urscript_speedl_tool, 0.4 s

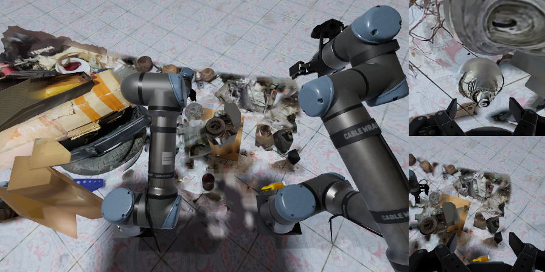R 338 533 554, -2 89 46, 100 0 4, 88. L -216 1103 848, -35 93 -13, 35 0 -94, 88. Camera 1206, -2 86 51, 100 2 0

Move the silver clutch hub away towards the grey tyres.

speedl(in_tool([0.000, 0.000, 0.000, 0.00, 0.00, 0.00]), a=5) # right
rq_move(0) # right
speedl(in_tool([0.000, -0.001, 0.025, 0.00, 0.00, 0.00]), a=5) # left
rq_move(0) # left
